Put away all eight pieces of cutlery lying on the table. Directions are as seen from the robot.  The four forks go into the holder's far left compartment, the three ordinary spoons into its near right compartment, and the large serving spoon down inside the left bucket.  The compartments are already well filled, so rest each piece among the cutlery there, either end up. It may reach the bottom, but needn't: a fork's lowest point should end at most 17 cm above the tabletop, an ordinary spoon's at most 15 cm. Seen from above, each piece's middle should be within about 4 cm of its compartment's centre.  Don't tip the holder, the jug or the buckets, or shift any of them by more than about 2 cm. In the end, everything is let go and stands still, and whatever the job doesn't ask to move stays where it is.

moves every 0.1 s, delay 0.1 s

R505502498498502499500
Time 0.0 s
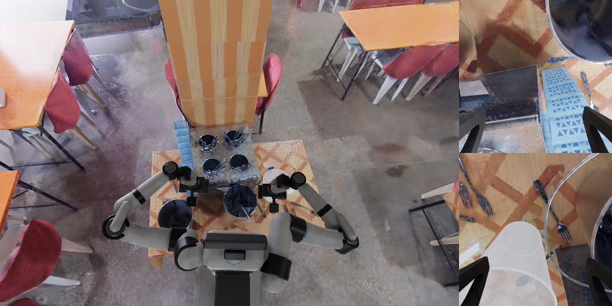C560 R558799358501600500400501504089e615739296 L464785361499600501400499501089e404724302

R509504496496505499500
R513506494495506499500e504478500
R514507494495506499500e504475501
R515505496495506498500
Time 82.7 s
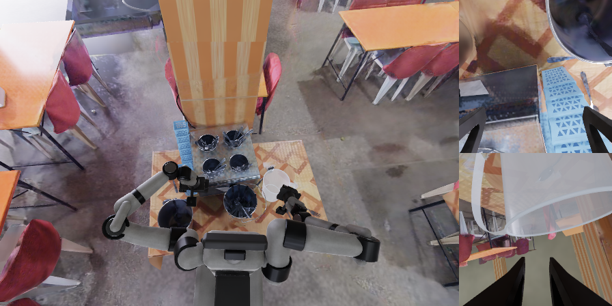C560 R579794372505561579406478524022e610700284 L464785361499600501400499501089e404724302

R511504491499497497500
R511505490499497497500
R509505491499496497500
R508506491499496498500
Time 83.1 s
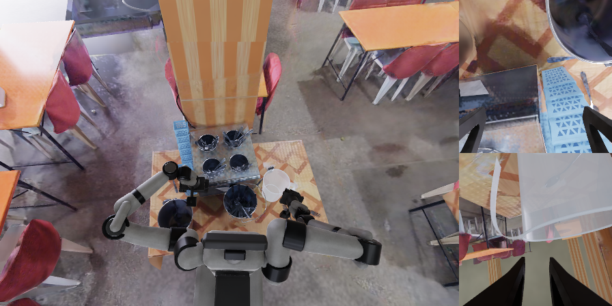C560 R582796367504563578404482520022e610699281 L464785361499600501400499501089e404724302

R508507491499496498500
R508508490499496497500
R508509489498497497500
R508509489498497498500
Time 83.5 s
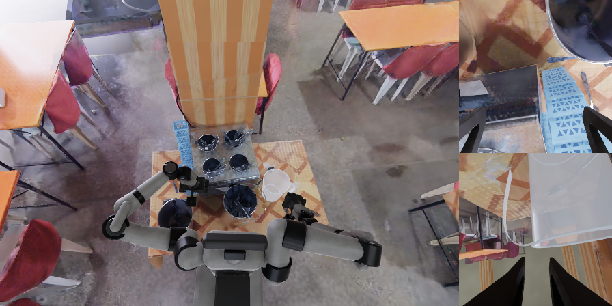C560 R585799364502564577402485515022e610698280 L464785361499600501400499501089e404724302

R508508490498496498500
R508508489498496497500
R507508490498496497500
R506509490498496498500
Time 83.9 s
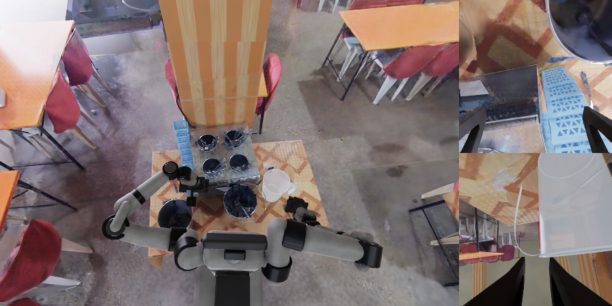C560 R588802359500566575401489510022e610698280 L464785361499600501400499501089e404724302

R507510490498496498500
R507511489497496498500
R506510489497496498500
R505509490498496498500
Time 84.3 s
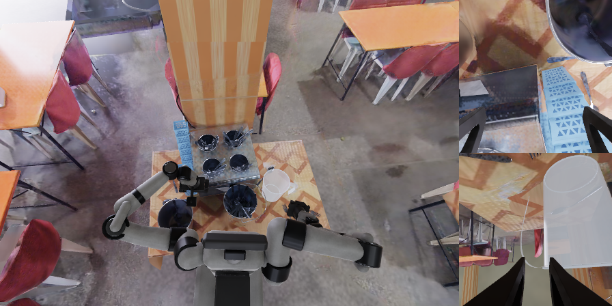C560 R590806355498569573400492505022e610699280 L464785361499600501400499501089e404724302

R506510490498496498500
R506510490498496498500
R504511491498496499500
R503511491497496499500
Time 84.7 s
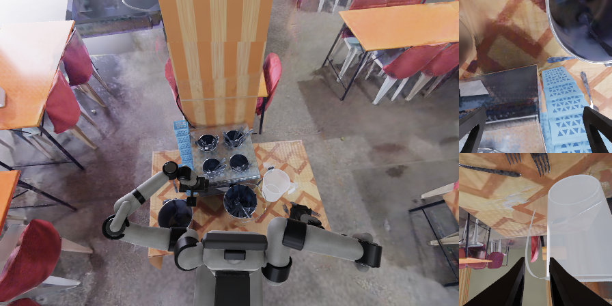C560 R592810351497571570400495500022e610699280 L464785361499600501400499501089e404724302

R504512491497495499500
R501511492497495499500
R502512491497495499500
R501512491498495499500
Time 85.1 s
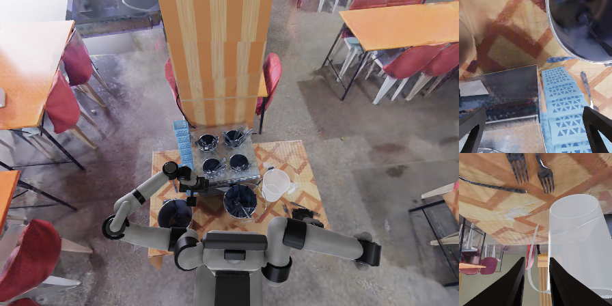C560 R595814347495574567400497495022e610700281 L464785361499600501400499501089e404724302

R502512491498495499500
R501512491498496499500
R501511493498496499500
R500512493497495499500
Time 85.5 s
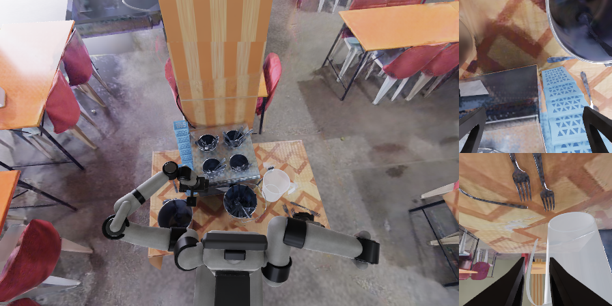C560 R596819343493577564401499490022e611702282 L464785361499600501400499501089e404724302

R500512493497495499500
R501512493498495499500
R501513493498495500500
R501513493498496500500
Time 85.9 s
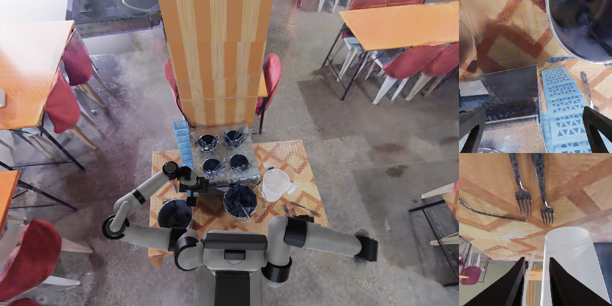C560 R597824340490579560401500484022e611704284 L464785361499600501400499501089e404724302

R500512494498496500500
R499511495498495499500
R499507498499497500500
R498506499500498500500
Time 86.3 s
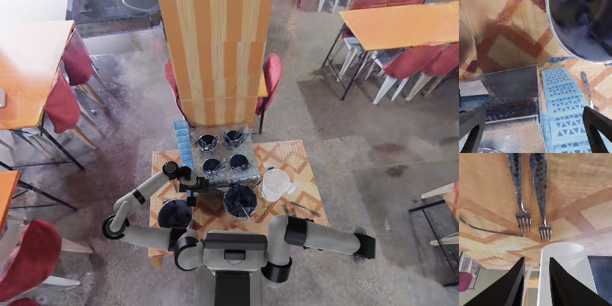C560 R598829336488582557402501479022e612707286 L464785361499600501400499501089e404724302

R499508498499498500500
R500509498499497500500
R499509499499497500500
R499508500e498506510
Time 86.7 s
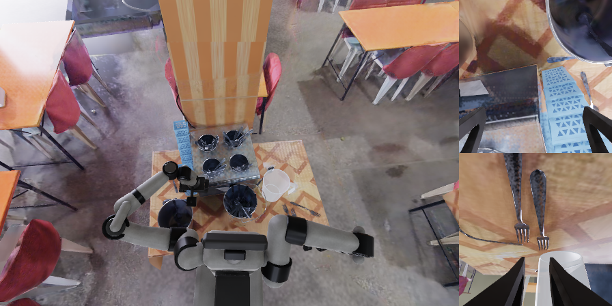C560 R598832334488583554403501476022e612709287 L464785361499600501400499501089e404724302

R498506501500498500500e498505510
R499504504
R500501510502498500500
R500502505
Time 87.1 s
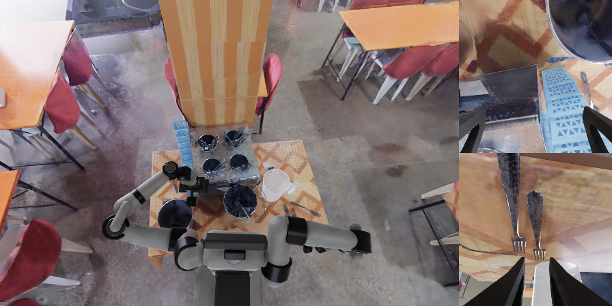C560 R598836332487584552404501474022e611711290 L464785361499600501400499501089e404724302

R500503503500498501500
R499504502
R498503503
R498503501500499500500
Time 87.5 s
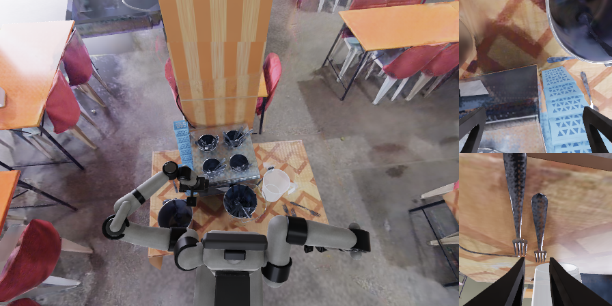C560 R599837332486584551404501472022e611712290 L464785361499600501400499501089e404724302

R499503502
R500504501
R499505501500498500500
R499504502
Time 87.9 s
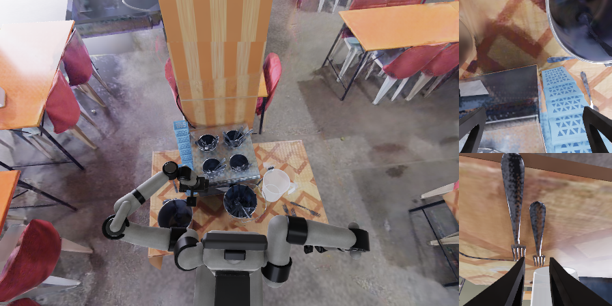C560 R599838331485585551404500471022e611713291 L464785361499600501400499501089e404724302

R499504503
R498504502500499500500
R498502503
R499500504
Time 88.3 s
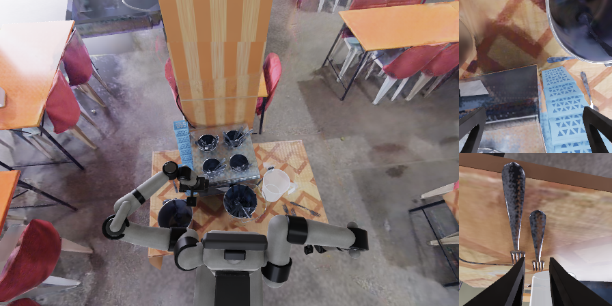C560 R599840330485585550405501470022e611715292 L464785361499600501400499501089e404724302

R499499504
R499499504
R499499504
R499499504
R499499504
R499499504
R499500503
R500500502
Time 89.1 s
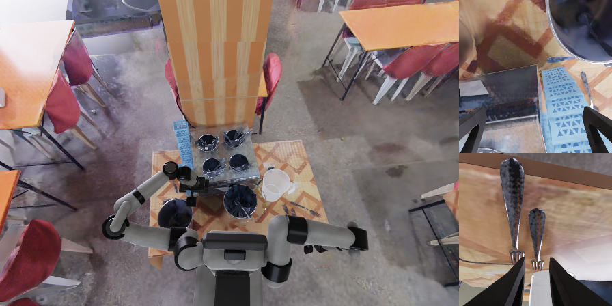C560 R599840331485585550405501470022e611715292 L464785361499600501400499501089e404724302

hold
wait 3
R500506501
R500512500
R499510498
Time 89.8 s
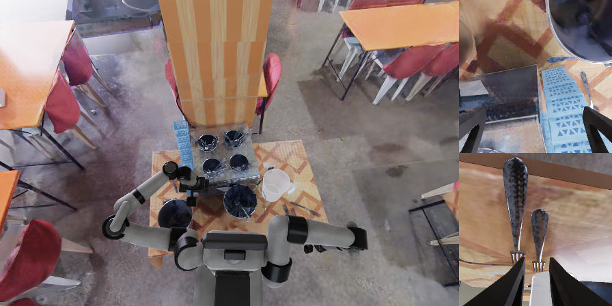C560 R599841331485585550405501469022e611716293 L464785361499600501400499501089e404724302

R499511498500499501500
R501512499
R500510499
R497508497
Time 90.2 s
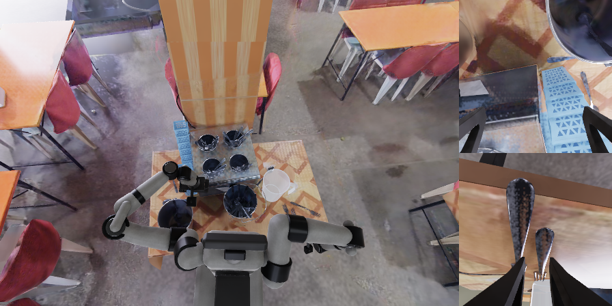C560 R600846331484585550405501468022e611720295 L464785361499600501400499501089e404724302

R499507500
R500506500
R498505499
R499504499
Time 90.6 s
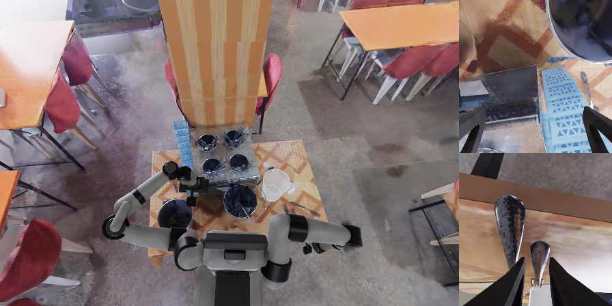C560 R599848331484585550405501468022e611723296 L464785361499600501400499501089e404724302

R500503500
R501502500500501500477e497501506
R501501501500501500477e497500505
R503500503500501499487
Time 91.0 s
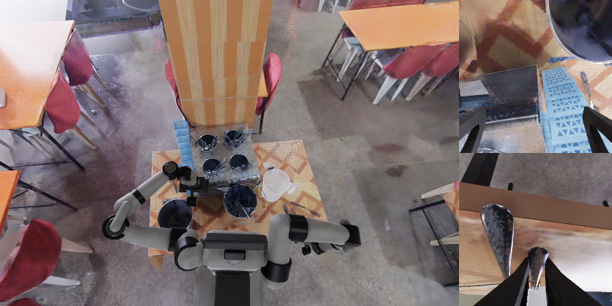C560 R598849331482585550405499468014e610724296 L464785361499600501400499501089e404724302

R502500502500501499487
R502500500500501499487
R502495500
R502489500
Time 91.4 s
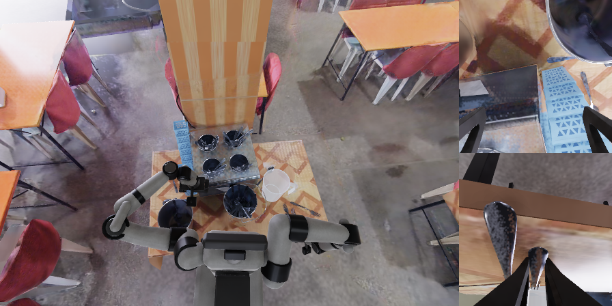C560 R598849331483585550405500468014e610723297 L464785361499600501400499501089e404724302

R501489501
R504489499
R503487498
R502483499
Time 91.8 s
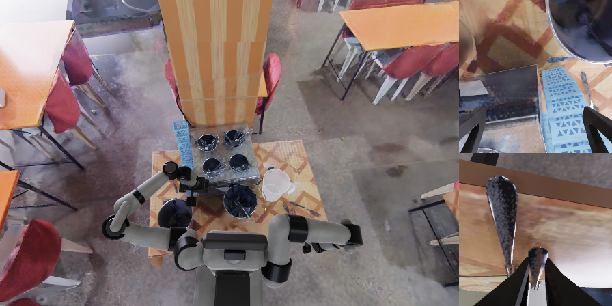C560 R598845332483585550405500468014e610720296 L464785361499600501400499501089e404724302

R503483500
R503485499
R502491499
R501496499
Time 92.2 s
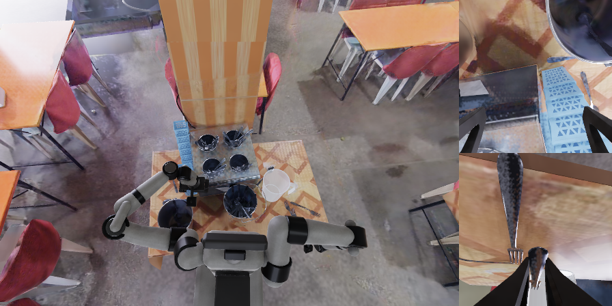C560 R598840332484585551405501468014e611715294 L464785361499600501400499501089e404724302

R500499498
R500499498
R500499498
hold
hold
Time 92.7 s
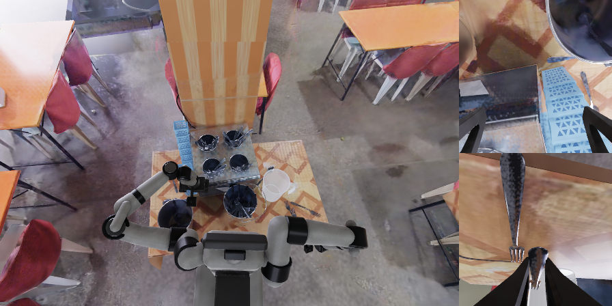C560 R599839332484585551405501469014e611714293 L464785361499600501400499501089e404724302

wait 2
R504499504499504499490
R508498509498507499490
R511497513499510498490
R512497516500510497490
R509498512499508498490
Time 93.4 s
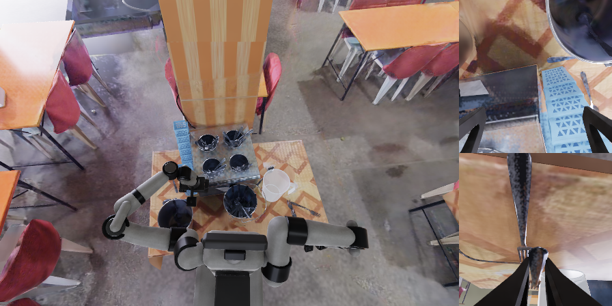C560 R601839334489586549403501476014e611713293 L464785361499600501400499501089e404724302

R509497512499507498490
R509495514500508498490
R510493516500510498490
R511493515500510498490
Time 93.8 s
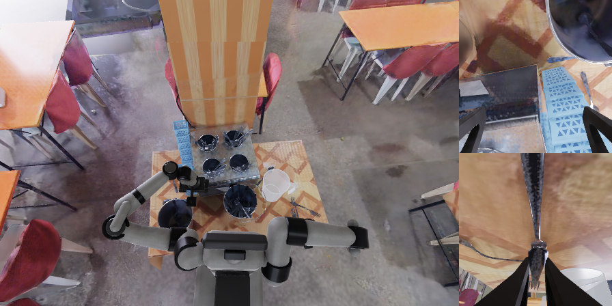C560 R604838337496588548401503486014e611712293 L464785361499600501400499501089e404724302

R511493515500509498490
R509493515500509498490
R507492515501508499490
R507491515501508499490
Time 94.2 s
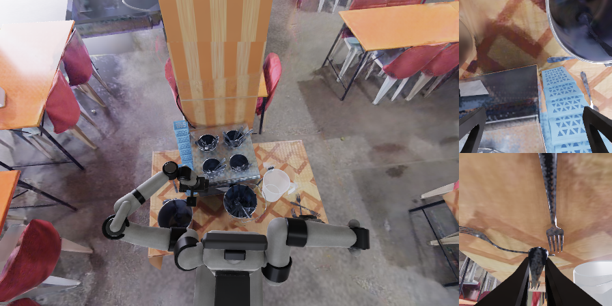C560 R607835342502588548400504497014e611710293 L464785361499600501400499501089e404724302

R509492514500508499490
R508491514500508499490
R507491514501508499490
R506491513501508499490
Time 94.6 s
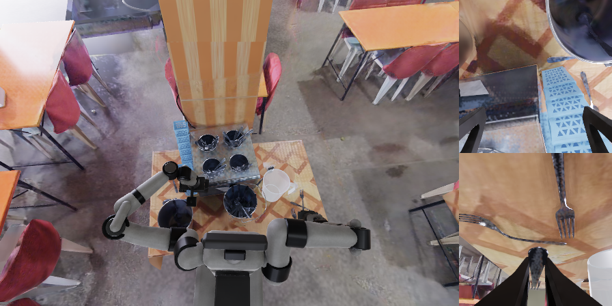C560 R609832347507588547400505507014e610708292 L464785361499600501400499501089e404724302

R505491513500507499490
R504490514500507499490
R505489515501507500490
R505489514501507500490
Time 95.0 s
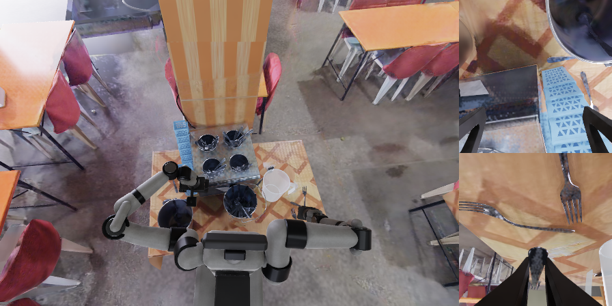C560 R610829352512588546401505516014e610707292 L464785361499600501400499501089e404724302

R506490513501508499490
R504490513501507499490
R503490513501506500490
R503489513501506500490
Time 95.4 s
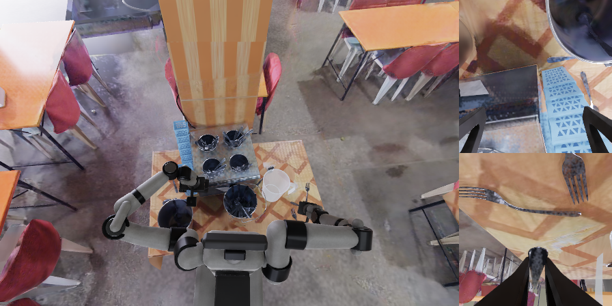C560 R612825356516588546403505524014e610705292 L464785361499600501400499501089e404724302

R502489513501506500490
R501489513501506500490
R502489513501506501490
R502488513501506501490
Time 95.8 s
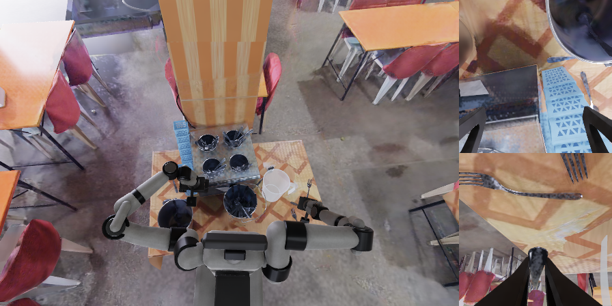C560 R612821361518587545405504531014e610704292 L464785361499600501400499501089e404724302

R502488513501507500490
R502489512501506500490
R500490512501505500490
R499490512501505501490
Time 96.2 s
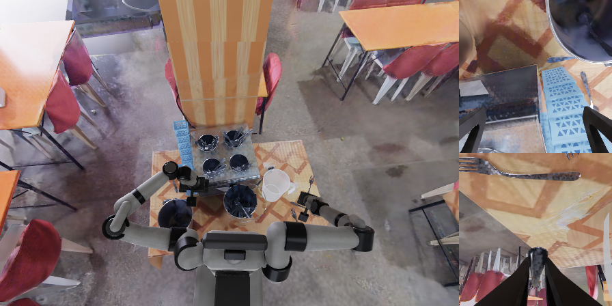C560 R612817365521587545407502538014e610703292 L464785361499600501400499501089e404724302

R497489512501505501490
R497488513501505501490
R497489513501505501490
R498489513501505501490
